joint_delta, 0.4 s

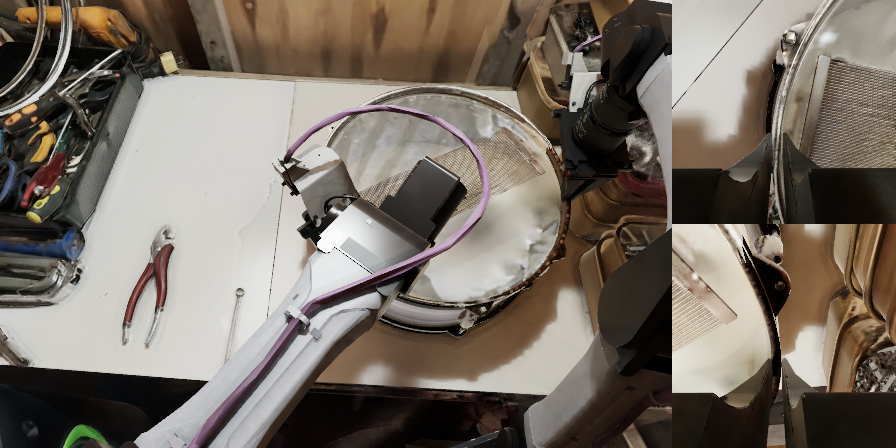R joints -29 113 107 -77 3 -9, 313 -422 158, 8 -11 -99, -36 -93 8, 7. L joints -54 115 104 -62 -40 -71, 325 -80 161, 66 18 -73, 36 -93 9, 7. Camera 105 -12 703, 41 -12 -90, -29 -96 0

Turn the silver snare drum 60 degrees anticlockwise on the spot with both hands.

R512546575488483435493 L462531556394470369493
